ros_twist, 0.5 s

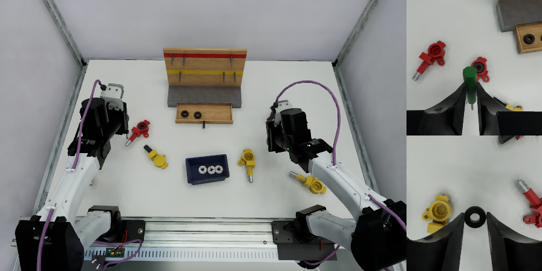R 284 -218 109, 70 16 -70, 21 -98 -1, 30. L 330 279 175, 88 -13 -47, -15 -99 -1, 15. Camera -174 16 938, 50 0 -87, 1 -100 0

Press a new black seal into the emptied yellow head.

right_twist: {linear: {x: -0.070, y: -0.091, z: -0.001}, angular: {x: 0.00, y: 0.00, z: 0.10}}
right_gripper: {position: 0.000}
left_twist: {linear: {x: 0.000, y: 0.000, z: 0.000}, angular: {x: 0.00, y: 0.00, z: 0.00}}
left_gripper: {position: 0.000}
